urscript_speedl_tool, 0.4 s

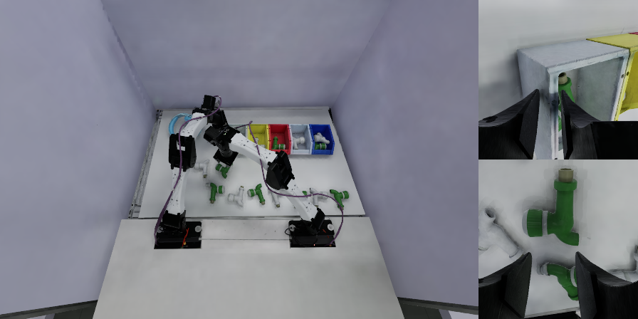R -75 870 504, 1 96 28, 87 13 -47, 45. L -69 886 746, 49 75 45, 84 -54 -1, 22. Camera 965, 0 86 52, 100 0 0

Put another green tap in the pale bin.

speedl(in_tool([-0.006, -0.001, 0.005, 0.00, 0.00, 0.00]), a=5) # right
rq_move(134) # right
speedl(in_tool([0.000, 0.000, 0.000, 0.00, 0.00, 0.00]), a=5) # left
rq_move(249) # left
